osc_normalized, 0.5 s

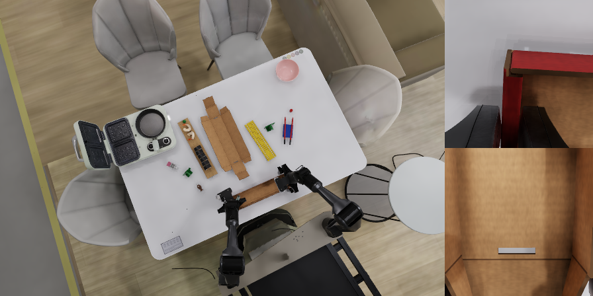R 299 -175 27, -1 20 -98, 100 0 -1, 82. L 303 140 26, -2 0 -100, -2 -100 0, 9. Camera 401 135 1497, 13 -5 -99, -42 -91 -1

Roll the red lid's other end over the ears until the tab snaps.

[-0.002, -0.039, -0.005, 0.000, 0.000, 0.000, -1.00, 0.000, -0.001, 0.001, 0.000, 0.000, 0.000, 1.00]
